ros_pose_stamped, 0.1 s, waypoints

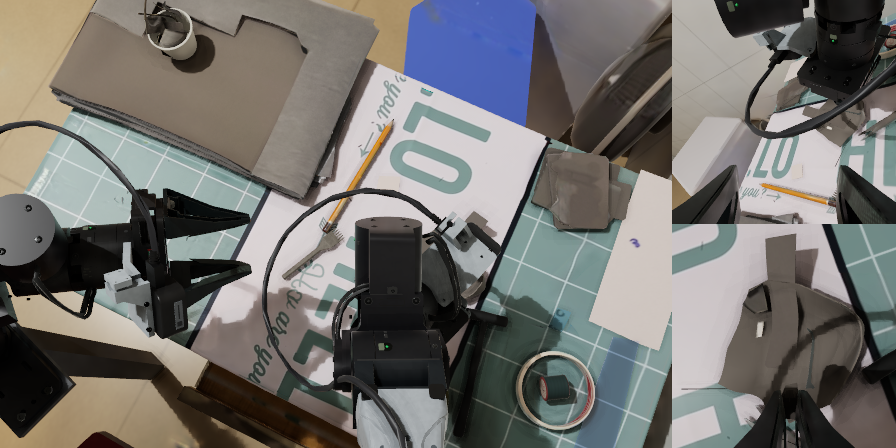R 393 -8 65, 52 4 -85, 3 -100 -3, 9. L 271 143 184, 76 -62 -19, -58 -53 -62, 49. Camera 239 -16 826, 17 16 -97, 69 -73 0
right_pose: {position: {x: 0.3927, y: -0.0078, z: 0.0646}, orientation: {x: -0.962, y: -0.011, z: -0.270, w: 0.019}}
right_gripper: {position: 0.0088}
left_pose: {position: {x: 0.2706, y: 0.1430, z: 0.1843}, orientation: {x: -0.598, y: 0.487, z: -0.636, w: 0.001}}
left_gripper: {position: 0.0492}

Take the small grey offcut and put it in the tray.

right_pose: {position: {x: 0.4037, y: -0.0119, z: 0.0475}, orientation: {x: -0.956, y: -0.011, z: -0.294, w: 0.004}}
right_gripper: {position: 0.0064}
left_pose: {position: {x: 0.2702, y: 0.1424, z: 0.1867}, orientation: {x: -0.600, y: 0.483, z: -0.637, w: 0.003}}
left_gripper: {position: 0.0498}
